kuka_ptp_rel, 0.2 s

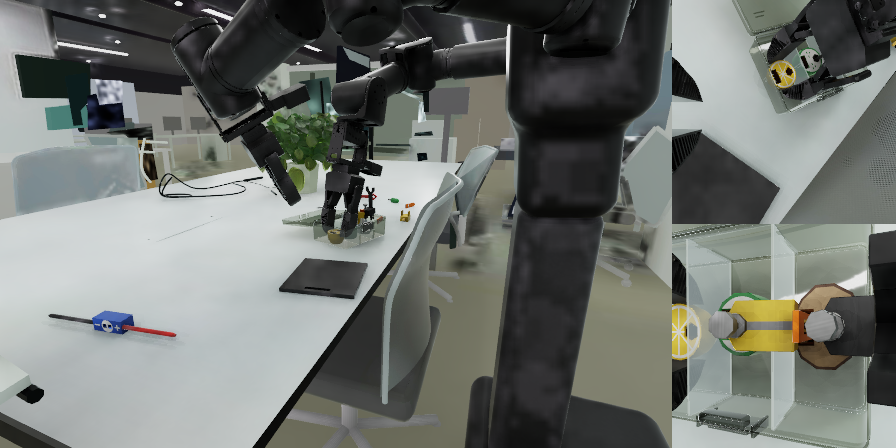R joints -93 -13 106 -86 88 -57 4, 427 34 29, 8 24 -97, -94 33 1, 42. L joints -98 46 -114 -72 31 -29 -73, 463 183 142, -25 -43 -87, -72 68 -13, 21. Camera 89 833 297, 38 -89 -28, -92 -39 -1

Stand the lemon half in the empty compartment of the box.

R: PTP_REL {A1 0.04, A2 -0.05, A3 -0.01, A4 0.02, A5 0.15, A6 -0.02, A7 -0.05}
R: GRIP(30.3)
L: GRIP(21.8)
